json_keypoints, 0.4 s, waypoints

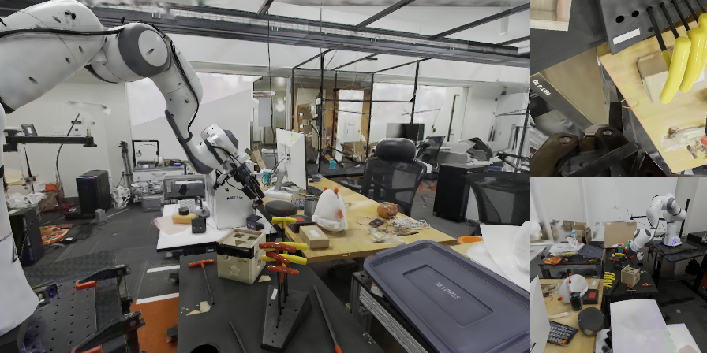R 733 260 261, 51 -28 -81, 66 73 16, 53. Camera 168 -567 562, 56 80 -20, 82 -58 0
{"arm": {"points": [671.6, 294.2, 358.2, 708.5, 233.7, 254.8, 757.0, 286.8, 266.7]}}

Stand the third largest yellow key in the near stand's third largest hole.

{"arm": {"points": [695.9, 320.2, 304.0, 740.6, 262.5, 202.1, 786.4, 316.2, 217.4]}}
